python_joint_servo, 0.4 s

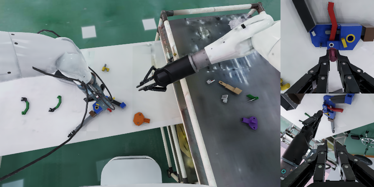R joints 101 -60 -102 33 -31 -77 114, 356 -32 239, -14 75 -65, -70 -54 -47, 12. L joints -98 71 107 -72 109 61 -15, 356 188 72, 3 4 -100, -70 72 1, 12. Camera 138 0 809, 32 -6 -95, -2 -100 5
right.servo_j([1.761, -1.052, -1.789, 0.572, -0.536, -1.346, 1.997])
right.gripper.move(0.012)
left.servo_j([-1.719, 1.233, 1.862, -1.264, 1.905, 1.062, -0.270])
left.gripper.move(0.012)

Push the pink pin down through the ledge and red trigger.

left.servo_j([-1.706, 1.244, 1.864, -1.261, 1.916, 1.058, -0.285])
left.gripper.move(0.000)
